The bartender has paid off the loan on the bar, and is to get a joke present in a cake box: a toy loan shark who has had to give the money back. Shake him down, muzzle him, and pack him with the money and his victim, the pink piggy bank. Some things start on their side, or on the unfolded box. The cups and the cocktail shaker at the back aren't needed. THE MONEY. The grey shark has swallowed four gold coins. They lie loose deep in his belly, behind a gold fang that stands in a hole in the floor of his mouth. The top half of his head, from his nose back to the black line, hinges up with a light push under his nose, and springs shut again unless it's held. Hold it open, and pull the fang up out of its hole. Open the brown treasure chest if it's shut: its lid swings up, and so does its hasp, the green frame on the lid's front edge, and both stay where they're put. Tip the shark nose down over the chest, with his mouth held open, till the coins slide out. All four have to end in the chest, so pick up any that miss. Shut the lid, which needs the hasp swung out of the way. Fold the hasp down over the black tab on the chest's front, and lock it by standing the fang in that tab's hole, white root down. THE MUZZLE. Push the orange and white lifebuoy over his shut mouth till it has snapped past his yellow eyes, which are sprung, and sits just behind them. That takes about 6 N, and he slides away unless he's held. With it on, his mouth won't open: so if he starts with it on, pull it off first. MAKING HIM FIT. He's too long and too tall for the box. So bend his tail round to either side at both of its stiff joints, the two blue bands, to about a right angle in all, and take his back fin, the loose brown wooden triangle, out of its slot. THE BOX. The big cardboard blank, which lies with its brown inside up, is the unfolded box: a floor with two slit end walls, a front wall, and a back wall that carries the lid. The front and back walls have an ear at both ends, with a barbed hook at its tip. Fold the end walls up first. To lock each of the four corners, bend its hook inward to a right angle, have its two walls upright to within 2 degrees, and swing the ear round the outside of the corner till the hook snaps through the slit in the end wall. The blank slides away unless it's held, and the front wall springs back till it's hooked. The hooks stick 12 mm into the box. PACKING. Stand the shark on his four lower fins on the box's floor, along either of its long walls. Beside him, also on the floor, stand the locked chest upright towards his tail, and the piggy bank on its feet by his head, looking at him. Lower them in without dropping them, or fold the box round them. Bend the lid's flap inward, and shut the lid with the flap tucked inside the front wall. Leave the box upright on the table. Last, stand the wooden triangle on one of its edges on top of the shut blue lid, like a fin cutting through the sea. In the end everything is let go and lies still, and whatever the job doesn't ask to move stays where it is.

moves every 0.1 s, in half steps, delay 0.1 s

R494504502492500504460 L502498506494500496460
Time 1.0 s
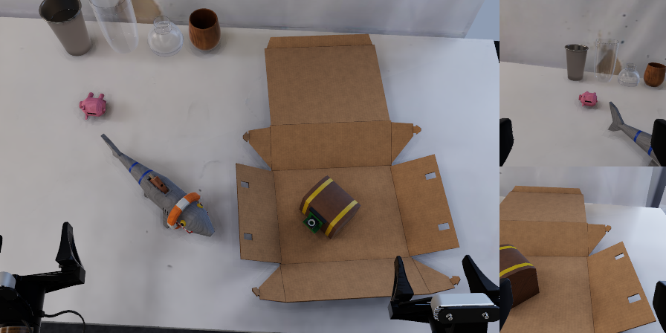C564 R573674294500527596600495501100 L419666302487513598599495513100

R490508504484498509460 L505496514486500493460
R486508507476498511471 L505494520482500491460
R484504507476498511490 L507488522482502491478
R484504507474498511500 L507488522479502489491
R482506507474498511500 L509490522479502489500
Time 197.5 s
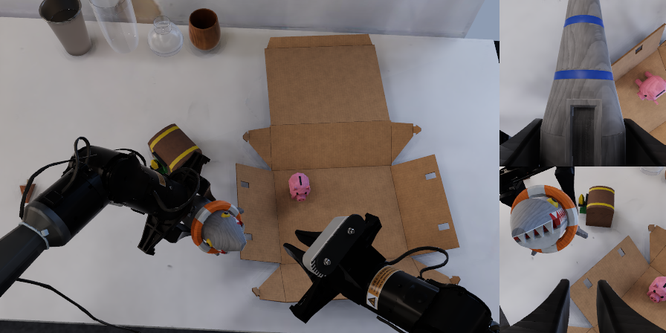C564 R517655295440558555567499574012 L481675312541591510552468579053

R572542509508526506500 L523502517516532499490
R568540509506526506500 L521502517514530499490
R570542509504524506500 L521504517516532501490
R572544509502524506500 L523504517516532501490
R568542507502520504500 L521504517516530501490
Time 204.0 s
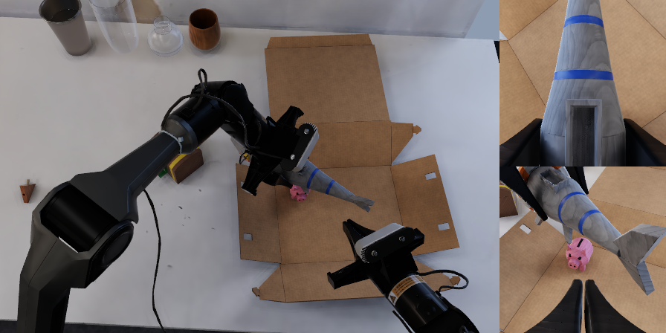C564 R542681310461545580590498544001 L523684336556583494450528418053

R498492504
R498492504
R498492504
R498492504
R498492504
R498492504
R498494504
R500494504
R500492504
R498492504
R498494504
R498494504
R498492504
R498492504
R498494504
R498494504
R498492504
R509484520502506502500
R518476535502512502500
R524474547500516502500
R528478547500516500500
R528484549498516500500
R524486551498514500500
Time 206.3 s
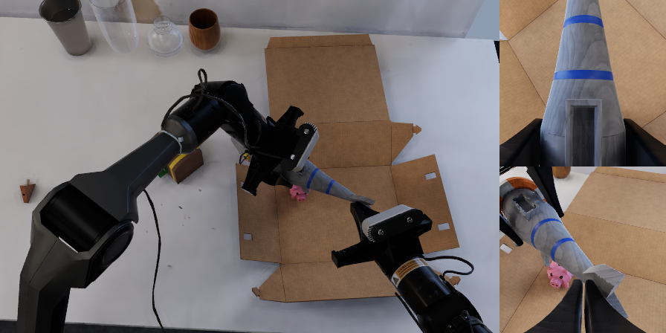C564 R546676318467544584593499537001 L523684336556583494450528418053

R516488555498512500500
R510488556500510500500
R505490558500508498500
R503490558502506500500
R502490540
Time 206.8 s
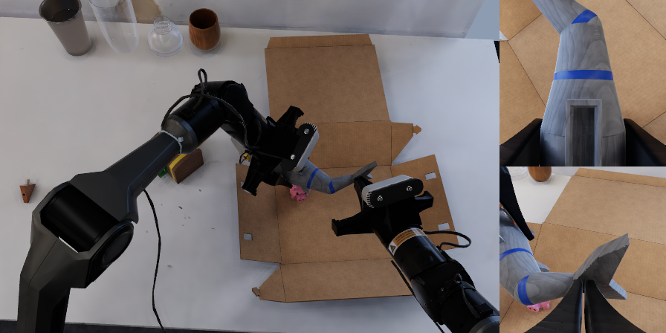C564 R548675328473546585595499531001 L523684336556583494450528418053

R500490538
R496488538
R494488538
R495488526
R495490522
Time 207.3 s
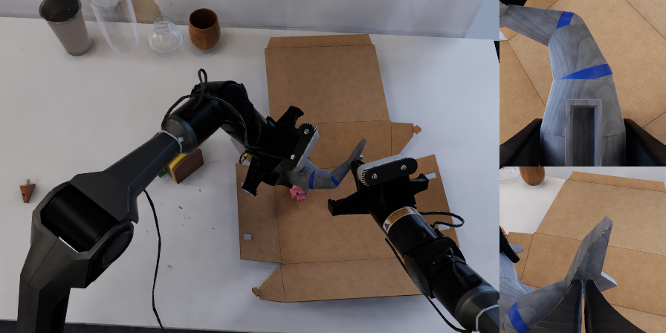C564 R547675336475547585596499529001 L523684336556583494450528418053

R493490522
R493490524
R491490522
R491488522
R491490520
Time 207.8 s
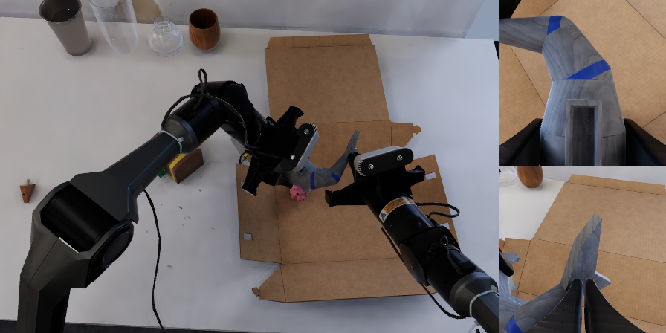C564 R546675339475547585596499529001 L523684336556583494450528418053

R493490516
R494490510
R496492506
R496492504
R496492504
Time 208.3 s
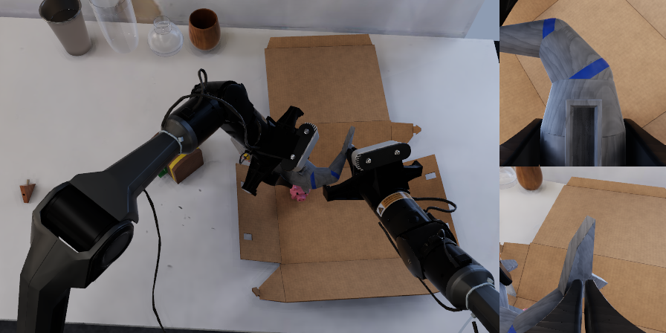C564 R545674341475547585596499529001 L523684336556583494450528418053

R496492504
R496492504
R496492504
R496492504
R496492504
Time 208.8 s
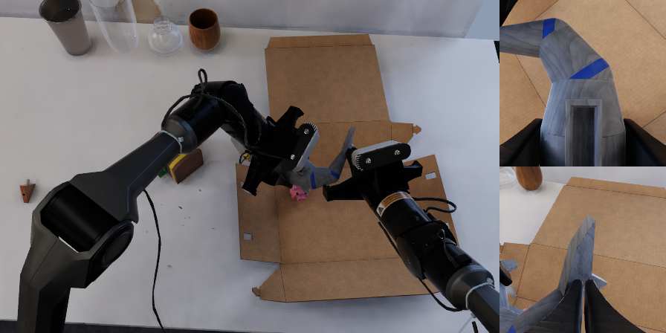C564 R545674341475546585596499528001 L523684336556583494450528418053

R496492504
R496492504
R498494504
hold
hold
hold
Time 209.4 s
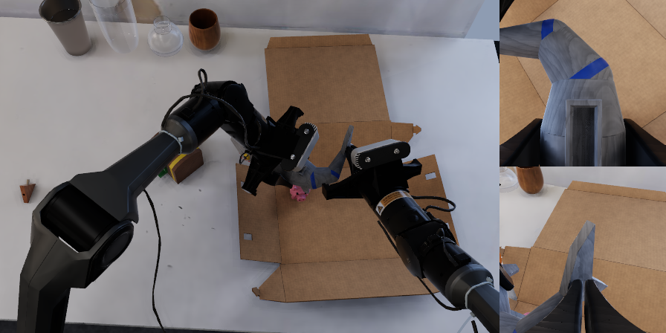C564 R545674341475545585596499529001 L523684336556583494450528418053

hold
R515490475498500490500
R530480451495502482500
R539480434493502476500
R552506446483506479500
R559528465477510481500
R567538479471512485500
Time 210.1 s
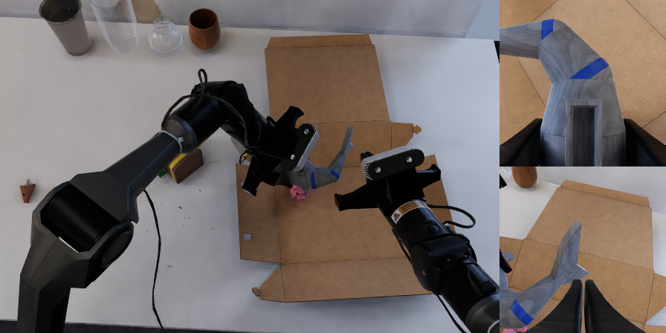C564 R551668335481548585595489528001 L523684336556583494450528418053

R569536485471514487500
R573530487472512493500 L517500487496492502490
R554522488480508499500 L517500487496492502490
R556524488478504503500 L533500481492484504490
R564530489474506505500 L543498478492478506490
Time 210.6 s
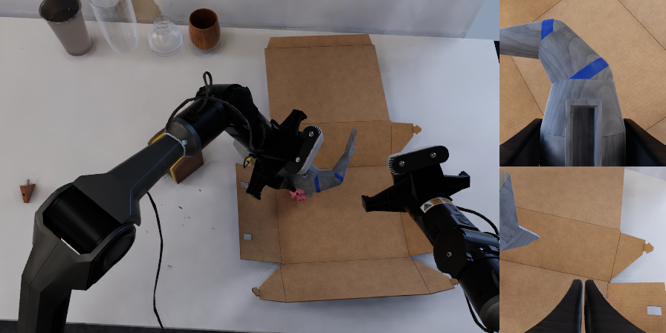C564 R564673333492562578597487521001 L525684334555583493452525416053

R550526490478504505500 L535498486494478504490
R550528488480504511500 L537500484494476506490
R560530487481504517500 L543502484494474506490
R570532489479504521500 L549502482492470508490
R546524490485502519500 L537502486494476506490
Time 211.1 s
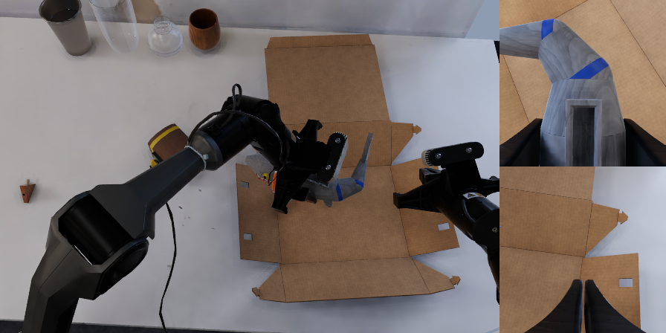C564 R579678333493571570599494516001 L533684329552585496463518409053

R544524490482502511500 L537504484494476506490
R554526490478504505500 L541506484494474506490
R570530489474506501500 L549508482492470506490
R549526486478504501500 L537506486494478504490
R551526484478504501500 L535516484494478506490
